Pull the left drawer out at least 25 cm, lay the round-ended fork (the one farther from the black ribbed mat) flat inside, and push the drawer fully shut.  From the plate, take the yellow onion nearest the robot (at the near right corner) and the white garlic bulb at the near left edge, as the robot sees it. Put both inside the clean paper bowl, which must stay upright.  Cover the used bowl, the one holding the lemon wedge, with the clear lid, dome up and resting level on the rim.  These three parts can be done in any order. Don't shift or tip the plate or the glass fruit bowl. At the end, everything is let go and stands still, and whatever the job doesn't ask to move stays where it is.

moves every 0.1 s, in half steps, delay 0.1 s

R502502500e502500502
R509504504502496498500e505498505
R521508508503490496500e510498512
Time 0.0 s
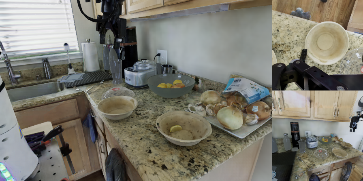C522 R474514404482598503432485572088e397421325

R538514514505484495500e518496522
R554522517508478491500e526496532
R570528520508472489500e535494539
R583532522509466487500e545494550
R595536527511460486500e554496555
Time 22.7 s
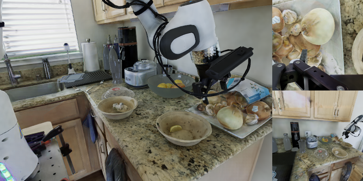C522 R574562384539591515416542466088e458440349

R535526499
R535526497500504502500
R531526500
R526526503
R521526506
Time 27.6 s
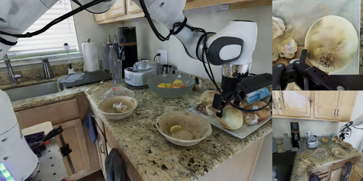C522 R589584388507600507408509462088e478471356

R517540487492504498500
R515536487492504498500
R515532487492504498500
R515530487492504498500
R515528487492504498500
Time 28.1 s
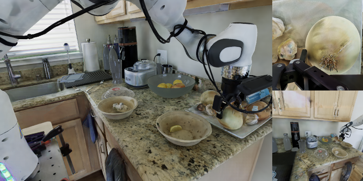C522 R590585388506600506408508462088e479473357

R514526489494504497500
R510518492
R507510495
R504502499
R504496501
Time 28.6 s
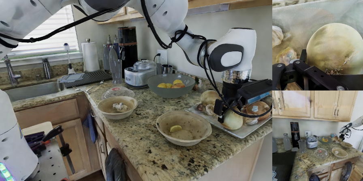C522 R591589386507600503407508463088e480476357

R502494502
R502494502
R502494502
R500494502
R500496502
R498496502
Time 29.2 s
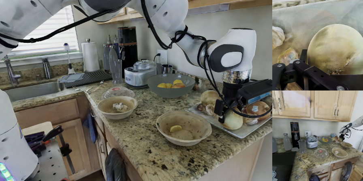C522 R592589386508600503407509463088e480476357

R496496501
R496496501
R496496501
R496496501
R496496501
R496496501
R496496501
R496498501
R496498499
hold
R498500500500500502460
R498502500500500502460
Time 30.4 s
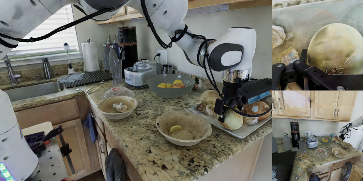C522 R592588386508600503407509463087e480476357

R498502500500500502460
R498504500500500502460
R498504500500500502460
R498504500500500502460
R498504500
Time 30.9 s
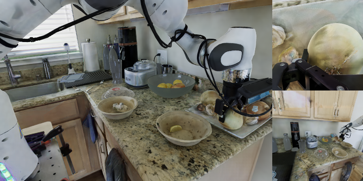C522 R592588386508600503407509463084e480476357

R498504500
R498504500
hold
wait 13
R500480500504500489490
R500456498508500479490
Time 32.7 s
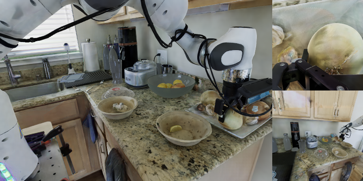C522 R591588386507600503407508463084e479474357

R492428500513500466490
R479400502517500456490
R445390512518498461490
R415386520517498467490
R396392522514498472490
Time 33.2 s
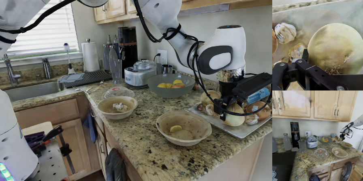C522 R591582388527596510411528465084e474464356

R383406524510496480490
R379418523507496483490
R382424522507496485490
R412432511507498487490
R412436511504498491490
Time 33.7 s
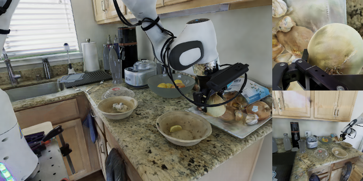C522 R575576393532594513414535464084e465450356

R412438511503498494490
R405440516501496496490
R426442512501498494490
R424442512501498494490
R422444511501498496490
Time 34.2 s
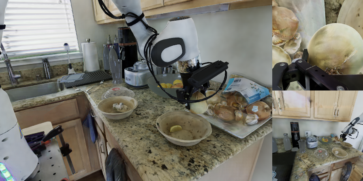C522 R559574397529595514414532461084e457443357

R412446513499496496490
R431446509499496494490
R427446510499496496490
R422446511499496496490
R414446512498496498490
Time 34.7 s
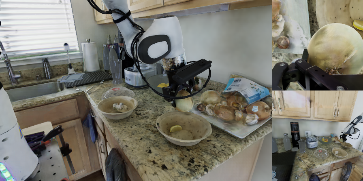C522 R546574401526596512414528457084e450438358

R431448509
R425448510500496498490
R420448511500494500490
R410448513500494502490
R429448509
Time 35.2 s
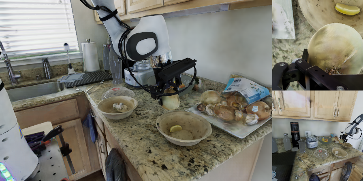C522 R532573404522597510415524453084e443434358

R427448510500496500490
R422450511500496500490
R411452515500494500490
R430452513
R426452514502496498490
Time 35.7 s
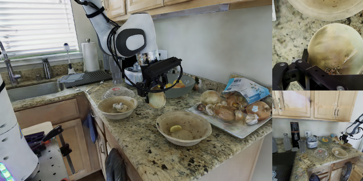C522 R518572408517598508416519449084e437430356

R422452513502496500490
R411452517500494502490
R430452515
R425452518502496500490
R421454519504494501490
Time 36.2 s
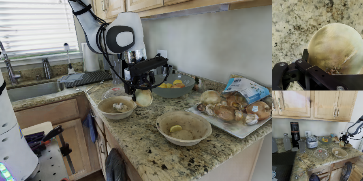C522 R504571411512599506417513446084e431427354

R410456521502494500490
R429456517
R427458518504496499490
R423458518504494501490
R419460519502494500490
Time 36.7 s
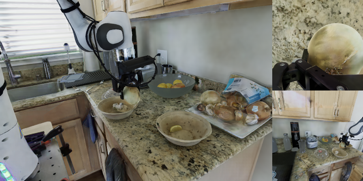C522 R489570415508600504419508442084e426425353

R431462517
R442472517
R455482512507500497490
R464488509507500497490
R469490510507500495490
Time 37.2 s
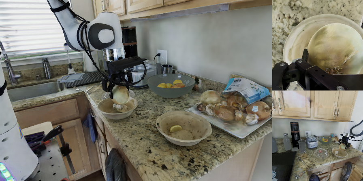C522 R477571417504600501420504440084e423424352

R477488514509502494490
R480488517509502494490
R486488518509500494490
R488490518509500494490
R490490518510500492490
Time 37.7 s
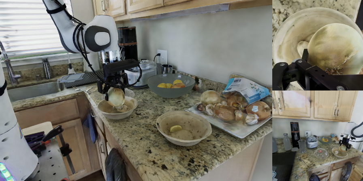C522 R472573417504600501420503440084e422424353

R490492518510500492490
R495488517510500492490
R499484516509500494490
R503482515509500494490
R505480515509500494490
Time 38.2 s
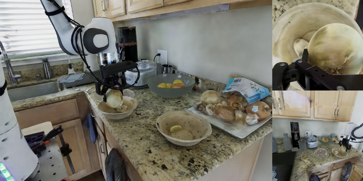C522 R471575418504600501420503440084e422425353

R505480515509500494490
R505480515509500494490
R504480511507500493490
R499482506505502495490
R498486500
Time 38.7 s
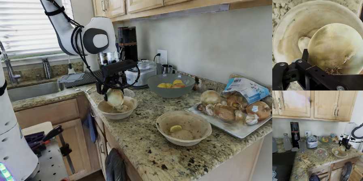C522 R472574420506600504420507440084e422425353

R496488497
R499492496
R499496496
hold
hold
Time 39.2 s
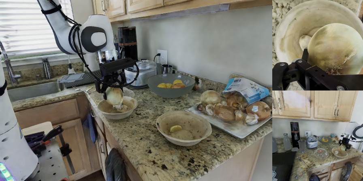C522 R471572420507600505420509441084e421424352

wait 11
R504520503
R504538503
R504556503
R505566505
R507564503
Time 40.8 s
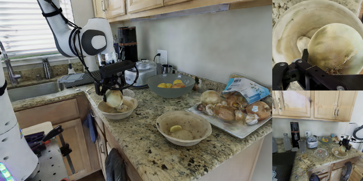C522 R470576419507600504420508440084e423425354

R509548504
R511538506
R513530509
R511526508
R509526506
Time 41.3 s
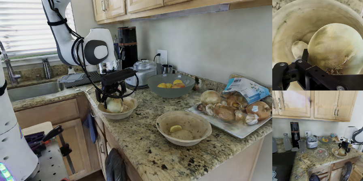C522 R470584419507600504420508440084e428428360

R509526506
R507526505
R507524505
R507520505
R505514505502498500514
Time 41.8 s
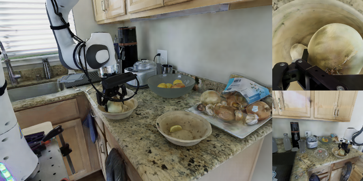C522 R471588419506600504420508441084e430430363

R505508507502498500505
R505504505502498500505
R505504505
R504506503
R502506500
